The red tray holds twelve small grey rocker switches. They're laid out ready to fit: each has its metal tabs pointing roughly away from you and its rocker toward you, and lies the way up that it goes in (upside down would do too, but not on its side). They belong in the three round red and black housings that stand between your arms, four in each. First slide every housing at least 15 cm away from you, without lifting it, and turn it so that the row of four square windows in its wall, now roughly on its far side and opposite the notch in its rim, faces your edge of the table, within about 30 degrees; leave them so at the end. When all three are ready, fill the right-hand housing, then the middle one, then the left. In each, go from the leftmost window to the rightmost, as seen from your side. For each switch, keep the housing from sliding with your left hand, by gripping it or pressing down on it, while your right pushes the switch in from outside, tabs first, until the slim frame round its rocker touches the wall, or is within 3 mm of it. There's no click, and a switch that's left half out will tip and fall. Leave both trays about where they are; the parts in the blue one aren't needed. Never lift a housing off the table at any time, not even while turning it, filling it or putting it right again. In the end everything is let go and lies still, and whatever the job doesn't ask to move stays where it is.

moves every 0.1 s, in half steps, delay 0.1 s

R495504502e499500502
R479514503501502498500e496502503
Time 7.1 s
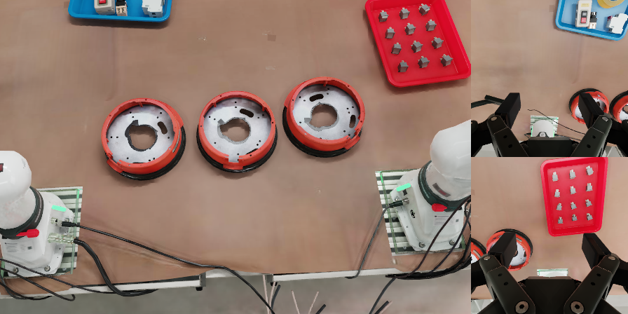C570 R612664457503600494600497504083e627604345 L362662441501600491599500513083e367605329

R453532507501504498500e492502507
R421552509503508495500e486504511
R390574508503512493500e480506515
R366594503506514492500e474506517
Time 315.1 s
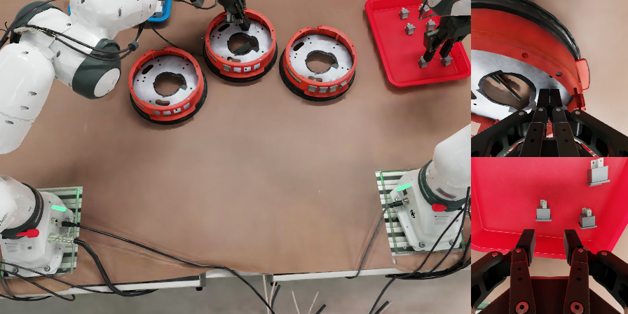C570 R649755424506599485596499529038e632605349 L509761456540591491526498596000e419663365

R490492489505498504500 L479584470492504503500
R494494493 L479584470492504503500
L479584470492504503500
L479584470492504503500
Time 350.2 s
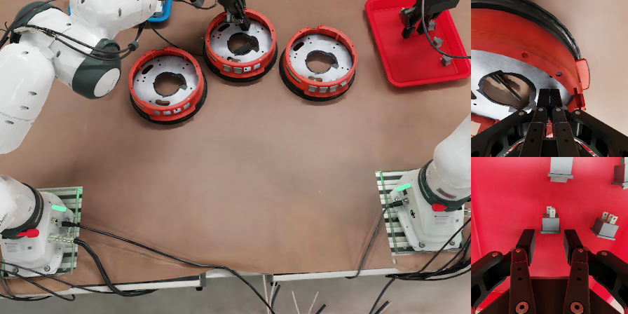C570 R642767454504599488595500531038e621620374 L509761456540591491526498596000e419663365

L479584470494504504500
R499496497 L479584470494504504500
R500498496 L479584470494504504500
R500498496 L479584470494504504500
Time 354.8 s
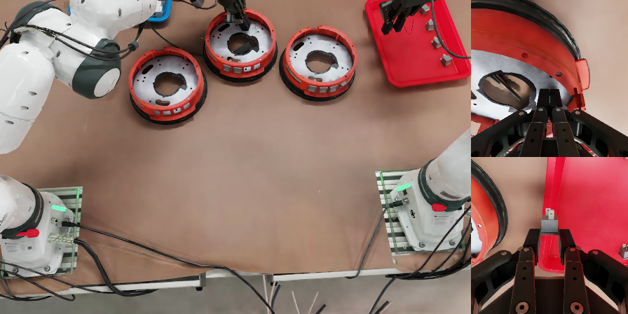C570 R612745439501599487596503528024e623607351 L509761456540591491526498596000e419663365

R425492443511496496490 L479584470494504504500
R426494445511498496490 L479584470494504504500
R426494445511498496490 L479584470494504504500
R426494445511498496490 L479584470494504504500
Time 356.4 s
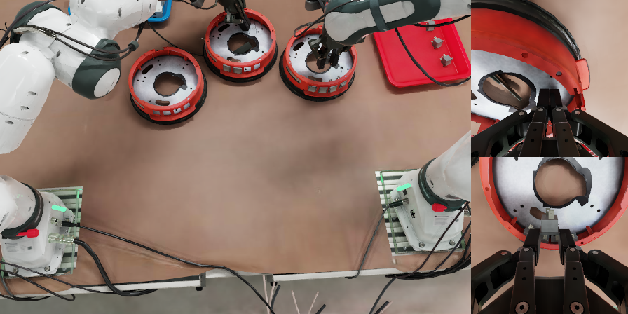C570 R562744409502600492596501527024e620603339 L509761456540591491526498596000e419663365

R415496465511500501490 L479584470494504504500
R409496473508500502490 L479584470494504504500
R405498482508500502490 L479584470494504504500
R402502487508500502490 L479584470494504504500
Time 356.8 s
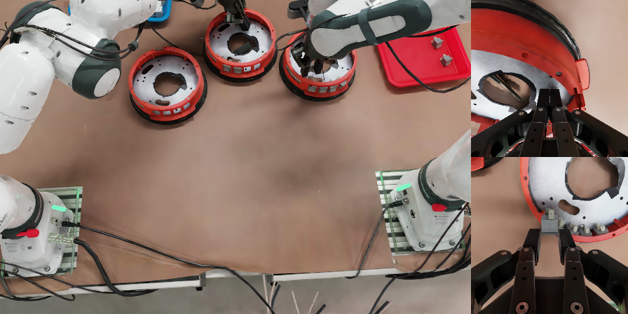C570 R550742402501600495596501526024e617604338 L509761456540591491526498596000e419663365

R398506492507500499490 L479584470494504504500
R394510495507500499490 L479584470494504504500
R393512496 L479584470494504504500
R394512499 L479584470494504504500
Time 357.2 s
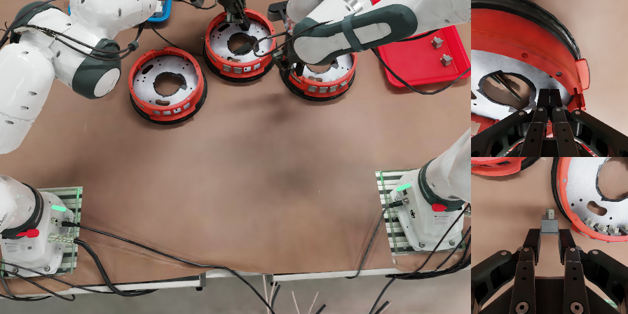C570 R536741400499600497597501526024e612605339 L509761456540591491526498596000e419663365

R394512499 L479584470494504504500
R398512501505500498490 L479584470494504504500
R402526501506500496490 L479584470494504504500
R411542502506500496490 L479584470494504504500
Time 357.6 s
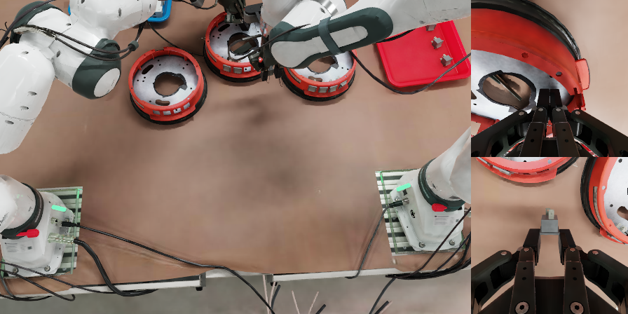C570 R521741398498600497597502525024e605608343 L509761456540591491526498596000e419663365

R436564505504498495490 L479584470494504504500
R457580511506498496490 L479584470494504504500
R474588517506498496490 L479584470494504504500
R483582518508498497490 L479584470494504504500
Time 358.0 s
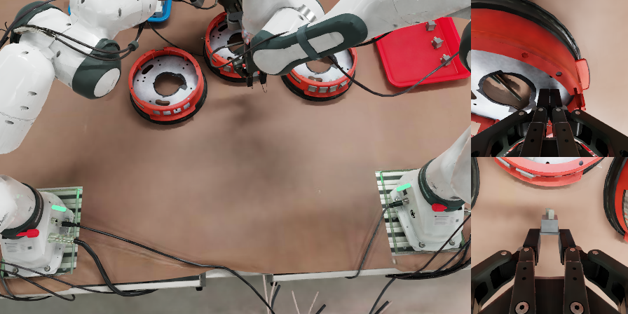C570 R514749397499600496597502524024e597612347 L509761456540591491526498596000e419663365

R486562516508496497490 L479584470494504504500
R486542524509496500490 L479584470494504504500
R485526533509496500490 L479584470494504504500
R486514540509496500490 L479584470494504504500
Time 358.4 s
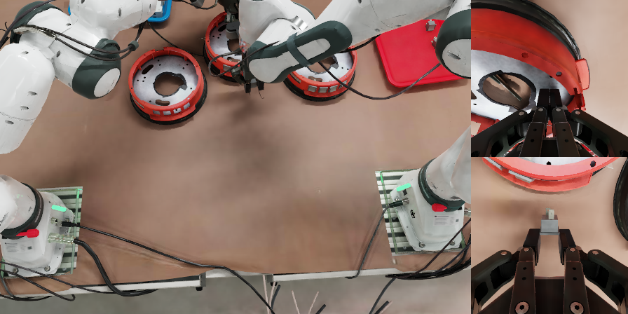C570 R513756398500600496597501524024e593615350 L509761456540591491526498596000e419663365

R488510541509496500490 L479584470494504504500
R490510535507496499490 L479584470494504504500
R494512528507494499490 L479584470494504504500
R495512524507494499490 L479584470494504504500
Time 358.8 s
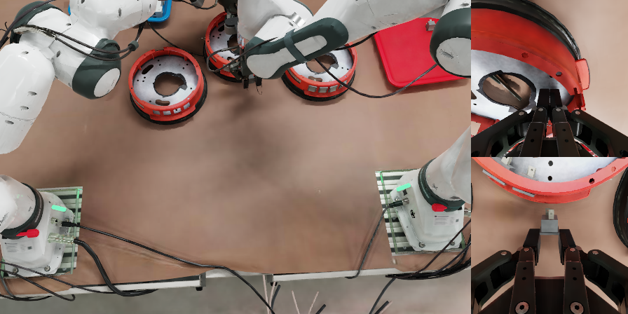C570 R512756402499600497597502523024e592616351 L509761456540591491526498596000e419663365

R496512522506492496490 L479584470494504504500
R496512522506492496490 L479584470494504504500
R495512524506492496490 L479584470494504504500
R498512523506492496490 L479584470494504504500
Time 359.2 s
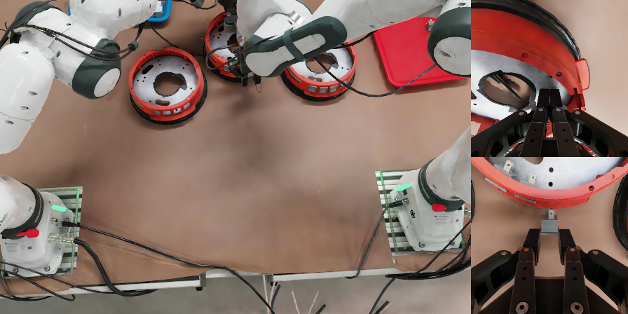C570 R511756404499600498597502523024e591617351 L509761456540591491526498596000e419663365

R500512524506492496490 L479584470494504504500
R501510522504492495490 L479584470494504504500
R501510521504492495490 L479584470494504504500
R501510516504492497490 L479584470494504504500
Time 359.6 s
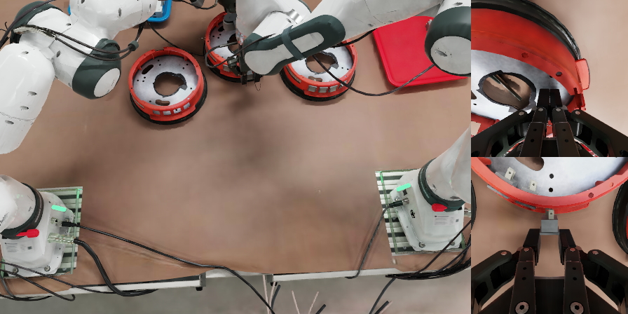C570 R511756405499600498597501523024e591617352 L509761456540591491526498596000e419663365

R500512513505492498490 L479584470494504504500
R501512512505492498490 L479584470494504504500
R499512511505492498490 L479584470494504504500
R499510511505494498490 L479584470494504504500
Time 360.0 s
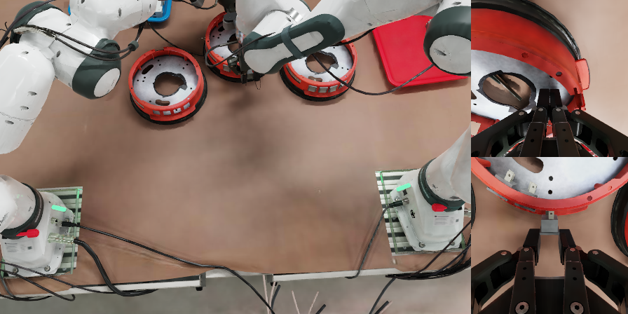C570 R511756406500600498597501524024e591618352 L509761456540591491526498596000e419663365

R498508510 L479584470494504504500
R495504506 L479584470494504504500
R495502502 L479584470494504504500
L479584470494504504500
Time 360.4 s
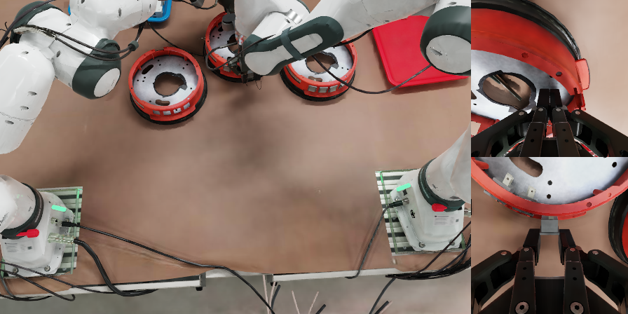C570 R511758407500600500596500526024e590618353 L509761456540591491526498596000e419663365

L479584470494504504500
L479584470494504504500
L479584470494504504500
L479584470494504504500
L479584470494504504500
L479584470494504504500
L479584470494504504500
R502498501 L479584470494504504500
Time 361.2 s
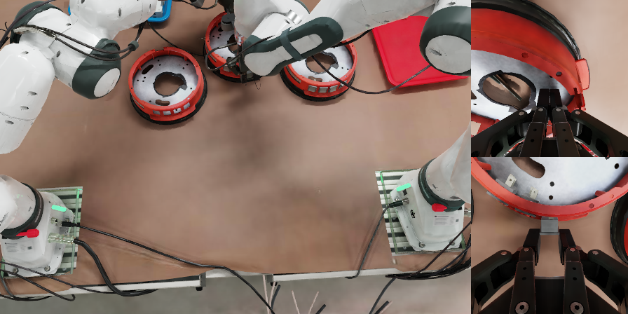C570 R511758407500600500597500526024e590618353 L509761456540591491526498596000e419663365

L479584470494504504500
L479584470494504504500
R501498503 L479584470494504504500
R502498505 L479584470494504504500
R502498505 L479584470494504504500
R501498507 L479584470494504504500
R499498506 L479584470494504504500
R499498506 L479584470494504504500
R498498508 L479584470494504504500
R498498508 L479584470494504504500
R498498508 L479584470494504504500
R498500508 L479584470494504504500
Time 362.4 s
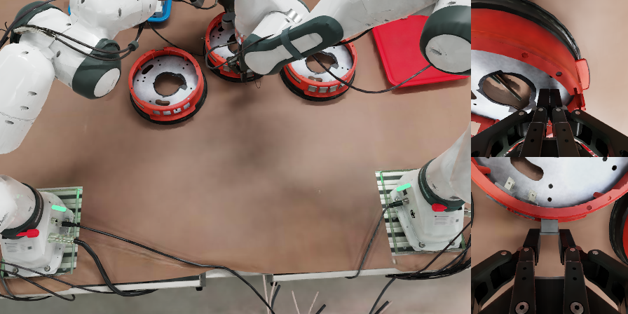C570 R511757408500600500597500525024e590618353 L509761456540591491526498596000e419663365

R499500506 L479584470494504504500
R498500508 L479584470494504504500
R498500508 L479584470494504504500
R498500508 L479584470494504504500
R498500508 L479584470492504503500
R498500508 L479584470494504504500
R498500508 L479584470494504504500
R498500508 L479584470494504504500
R497500505 L479584470494504504500
L479584470494504504500
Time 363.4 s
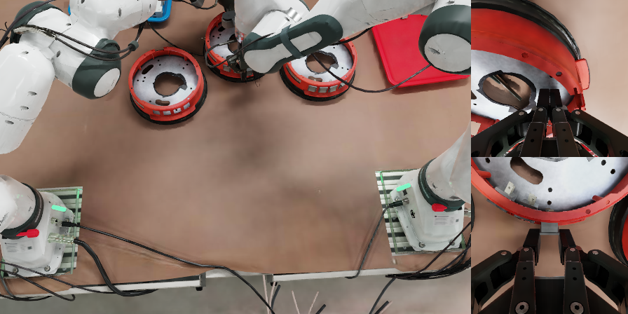C570 R510757409500600501597500525024e590619354 L509761456540591491526498596000e419663365

L479584470494504504500
R502500496 L479584470494504504500
R502500496 L479584470492504503500
R502500496 L479584470494504504500
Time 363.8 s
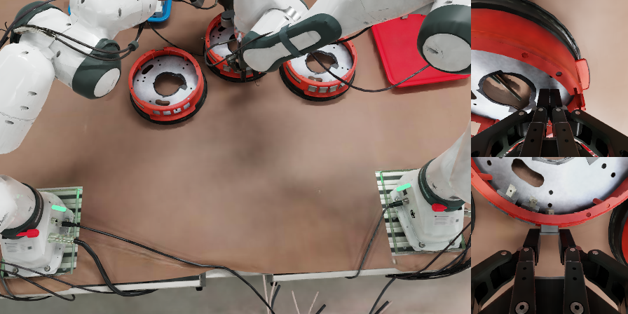C570 R510757410500600500597500526024e590619354 L509761456540591491526498596000e419663365

R502500496 L479584470494504504500
R502500496 L479584470492504503500
R502500496 L479584470492504503500
R502500496 L479584470494504504500
L479584470494504504500
L479584470494504504500
L479584470494504504500
L479584470494504504500
R500500500 L479584470494504504500
R500500504 L479584470492504503500
R499500506 L479584470492504503500
R498500508 L479584470492504503500
R498500510 L479584470494504504500
